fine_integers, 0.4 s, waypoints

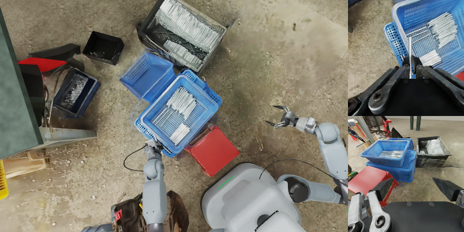R 296 -447 520, 74 32 -60, 38 -93 -3, 101. L 587 188 431, 35 -23 -91, -26 -96 14, 8. Camera 573 59 1728, 6 -4 -100, -63 -78 0
29584,-44655,51972,-25948,-4887,-12967,10140,58725,18800,43054,28751,-3341,5627,785

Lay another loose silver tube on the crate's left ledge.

29584,-44655,51972,-25948,-4887,-12967,10140,55608,22014,32527,29042,1540,5396,0
